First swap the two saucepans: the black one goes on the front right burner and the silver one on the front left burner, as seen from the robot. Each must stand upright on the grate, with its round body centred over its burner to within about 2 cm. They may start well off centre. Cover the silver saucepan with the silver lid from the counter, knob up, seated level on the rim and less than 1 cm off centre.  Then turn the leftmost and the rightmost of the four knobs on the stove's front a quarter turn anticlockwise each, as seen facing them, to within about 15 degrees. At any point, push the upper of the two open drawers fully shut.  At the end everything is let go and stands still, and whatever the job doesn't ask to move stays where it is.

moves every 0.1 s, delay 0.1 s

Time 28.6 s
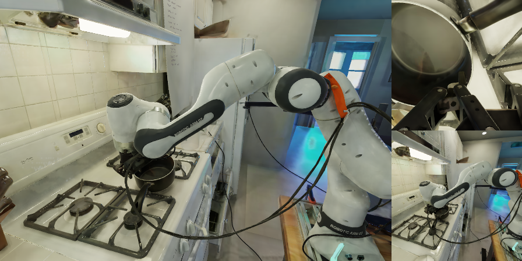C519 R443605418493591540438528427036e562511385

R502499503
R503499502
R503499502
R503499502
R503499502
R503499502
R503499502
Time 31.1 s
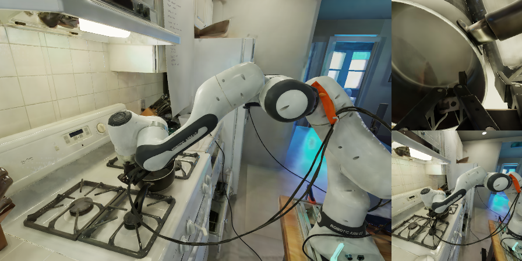C519 R444618425498590544437533429036e557517386

R495507504498499503500
R495506504498499503500
R495505503498499503500
R494504502498498503500
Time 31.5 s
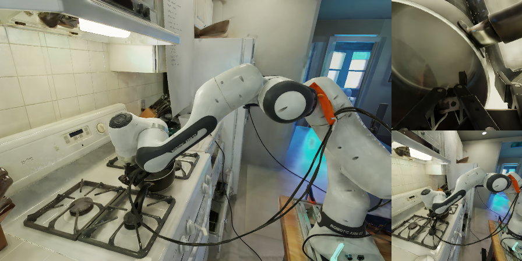C519 R444619426498590544437533429036e557518386

R494501501499498503464
R495499499499498503464
R495499499499499503467
R495499499498499503477
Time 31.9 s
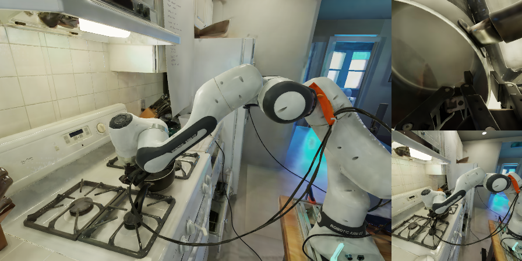C519 R444619426498590544437533429014e557518386

R496500499498499503486
R496499500498499503495
R496497500499498503500
R496497500499498503500
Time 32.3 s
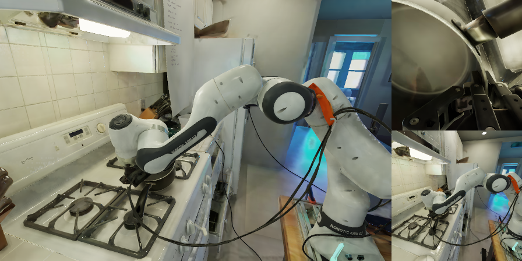C519 R444620426498590544437533429005e557519386

R496497500499498503496
R496497500498498503496
R496497500499498503496
R498497501
R499497501
R499497501
